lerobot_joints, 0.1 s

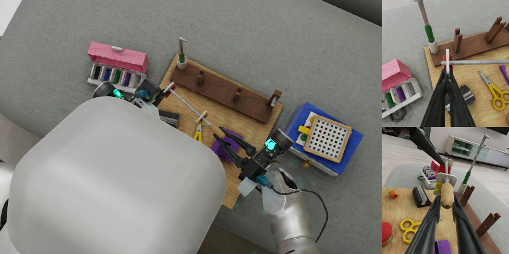R joints -38 -33 63 24 9 24 -46, 255 -43 117, 22 98 -1, 94 -21 28, 13. L joints -3 16 -24 -27 -7 17 48, 268 96 121, 80 -18 -57, -22 -98 -1, 2. Camera 114 -53 1007, 14 8 -99, 49 -87 0
{"right_j1.pos": -37.6, "right_j2.pos": -33.4, "right_j3.pos": 62.8, "right_j4.pos": 24.2, "right_j5.pos": 8.6, "right_j6.pos": 24.1, "right_j7.pos": -45.5, "right_grip.pos": 32, "left_j1.pos": -2.8, "left_j2.pos": 16.0, "left_j3.pos": -23.7, "left_j4.pos": -26.7, "left_j5.pos": -6.8, "left_j6.pos": 16.7, "left_j7.pos": 47.8, "left_grip.pos": 5}

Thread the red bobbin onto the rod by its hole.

{"right_j1.pos": -37.6, "right_j2.pos": -33.4, "right_j3.pos": 62.8, "right_j4.pos": 24.2, "right_j5.pos": 8.6, "right_j6.pos": 24.1, "right_j7.pos": -45.5, "right_grip.pos": 0, "left_j1.pos": -2.8, "left_j2.pos": 15.2, "left_j3.pos": -24.6, "left_j4.pos": -26.9, "left_j5.pos": -5.6, "left_j6.pos": 17.4, "left_j7.pos": 48.5, "left_grip.pos": 0}
